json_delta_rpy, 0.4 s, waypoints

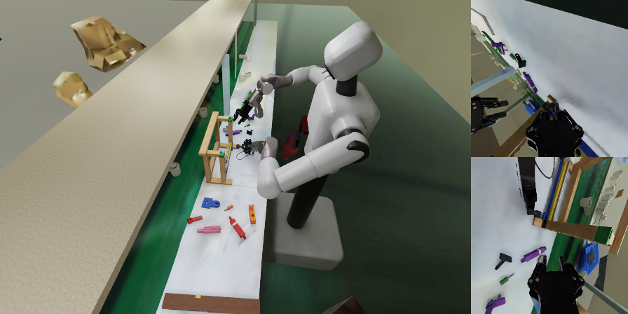R 451 -261 138, 55 27 -79, 73 29 61, 32. L 395 -148 37, 52 -59 -62, -7 69 -72, 14. Camera 303 798 906, 10 -70 -71, -99 -15 0

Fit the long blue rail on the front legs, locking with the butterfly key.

{"right": {"position": {"x": 10.3, "y": -9.2, "z": -58.5}, "rotation": {"roll": 0.5, "pitch": 0.2, "yaw": 0.4}, "grip": 0.47}, "left": {"position": {"x": 20.3, "y": -6.0, "z": -1.9}, "rotation": {"roll": 1.3, "pitch": -1.8, "yaw": -2.0}, "grip": 0.00}}
